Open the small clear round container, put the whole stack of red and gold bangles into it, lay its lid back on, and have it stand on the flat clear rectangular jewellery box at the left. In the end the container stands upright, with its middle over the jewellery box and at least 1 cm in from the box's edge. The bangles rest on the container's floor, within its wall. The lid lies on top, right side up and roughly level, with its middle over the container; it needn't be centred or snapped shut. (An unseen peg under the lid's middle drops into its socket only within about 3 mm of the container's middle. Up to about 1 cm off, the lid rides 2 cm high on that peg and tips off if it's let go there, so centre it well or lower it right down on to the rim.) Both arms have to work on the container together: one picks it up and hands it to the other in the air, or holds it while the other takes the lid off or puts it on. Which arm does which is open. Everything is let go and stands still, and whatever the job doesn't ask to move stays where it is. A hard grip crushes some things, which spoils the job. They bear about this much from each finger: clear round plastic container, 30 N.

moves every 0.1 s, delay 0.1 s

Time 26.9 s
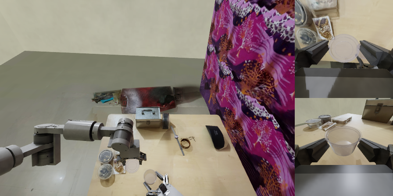C543 R504712318440541568576501566071e608637219 L479696329501600499600499502073e404611324 E500543

R522480503495502497495 L473501505500519500500
R518483512491503496507 L472501505500518500500
R518483518491504495500 L474500505500518500500
R520484520491504495500 L475500505500517500500
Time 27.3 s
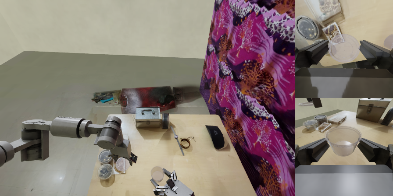C543 R514704321445551566578502562071e613633213 L467696331500600499596499473073e393609327 E500543

R521486522492503495500 L480500505500514500500e481500500
R521487524493503495500 L484500505500511500500e486501499
R530493529487505492500 L489500503500507500500
R539496535482507489500 L493500502501504500500
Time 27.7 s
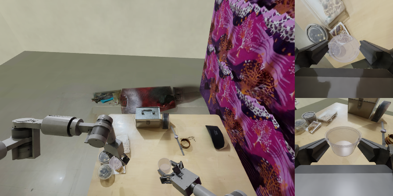C543 R525699330455565561582504557071e607634215 L459696332500600499589500454073e385608327 E500543

R543502536481508489500e478522561 L498500501
R543505536481508489500e490523578
R546506539481507488500
R546505540482507488500
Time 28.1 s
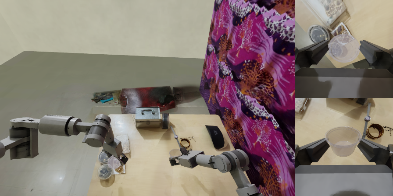C543 R543701345474587542589505545071e597641240 L458695333500600499588500452073e383608328 E500543

R539505533485506491500e502502576
R534505529488505493500e510498564
R528505524495501496500
R522506520
